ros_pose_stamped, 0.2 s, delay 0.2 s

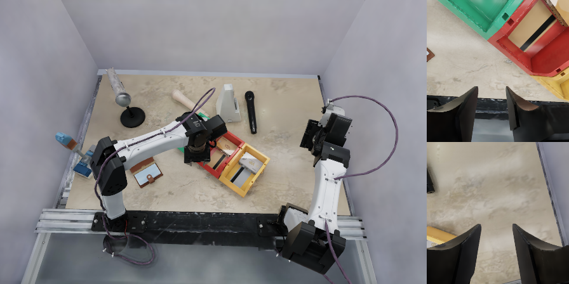R 268 -394 187, 71 -19 -68, -26 -97 0, 49. L 204 23 124, 23 6 -97, 6 -100 -4, 40. Camera -164 -41 950, 48 1 -88, 2 -100 1
right_pose: {position: {x: 0.2677, y: -0.3943, z: 0.1870}, orientation: {x: 0.908, y: -0.122, z: 0.397, w: 0.050}}
right_gripper: {position: 0.0490}
left_pose: {position: {x: 0.2044, y: 0.0233, z: 0.1240}, orientation: {x: -0.992, y: -0.029, z: -0.119, w: 0.025}}
left_gripper: {position: 0.0398}

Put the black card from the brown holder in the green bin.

right_pose: {position: {x: 0.2678, y: -0.3941, z: 0.1869}, orientation: {x: 0.908, y: -0.122, z: 0.397, w: 0.050}}
right_gripper: {position: 0.0479}
left_pose: {position: {x: 0.2185, y: 0.1140, z: 0.1265}, orientation: {x: -0.974, y: -0.209, z: -0.065, w: 0.054}}
left_gripper: {position: 0.0238}
